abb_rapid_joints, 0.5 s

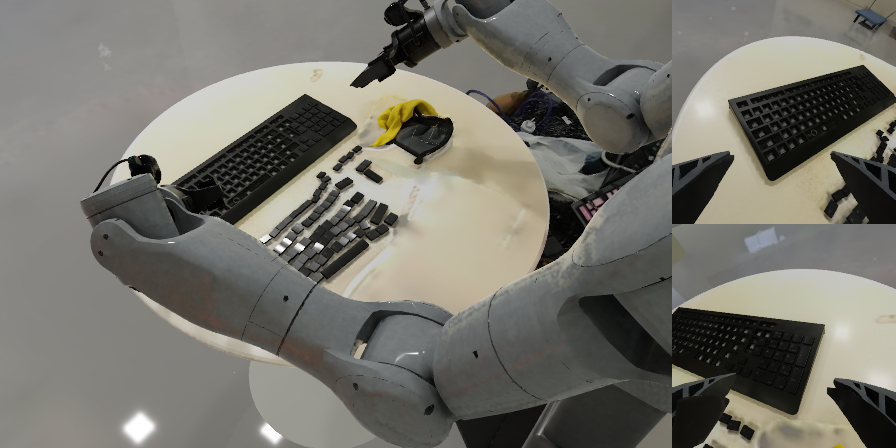R joints -62 -70 99 -71 -5 49 52, 597 -272 113, 65 45 -62, 36 -89 -28, 78. L joints 59 -81 -100 -72 29 47 -69, 595 177 118, 54 -56 -62, -54 -80 26, 78. Camera 40 507 712, 43 -54 -72, -78 -63 0
T_ROB_R: MoveAbsJ [-62.1,-69.7,99.1,-71.3,-4.7,49.5,52.4], vmax, fine, tool0;
T_ROB_R: g_MoveTo 78.4;
T_ROB_L: MoveAbsJ [58.8,-81.4,-99.9,-72.4,28.5,47.5,-68.9], vmax, fine, tool0;
T_ROB_L: g_MoveTo 78.1;

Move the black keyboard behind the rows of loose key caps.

Stop;
